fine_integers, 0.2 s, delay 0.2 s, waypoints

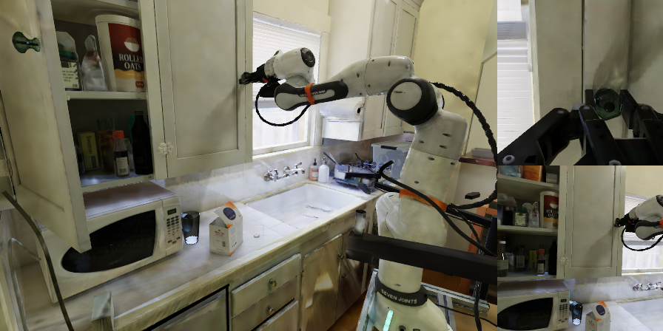R 672 -186 719, 95 -27 -17, 27 96 1, 30. Camera 1 806 632, 53 -81 -24, -84 -55 0
67237,-18642,71913,2477,17329,-1948,3038

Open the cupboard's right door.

61988,-16104,71913,3226,17270,-2634,3
